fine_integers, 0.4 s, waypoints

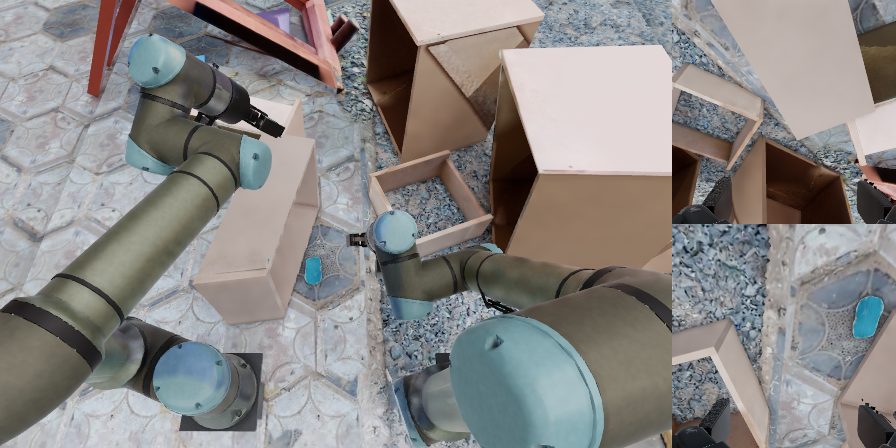R 344 -69 332, 41 2 -91, -6 100 0, 87. L 509 181 576, 43 -36 -83, 64 77 0, 88. Camera -98 28 1207, 49 0 -87, 0 -100 0
34410,-6916,33155,-791,27226,151,8750,50933,18064,57638,8771,24184,-2744,8760

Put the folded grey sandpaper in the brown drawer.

33469,3368,19122,-1071,27425,192,8750,56387,11486,52827,12105,22629,-3917,8760
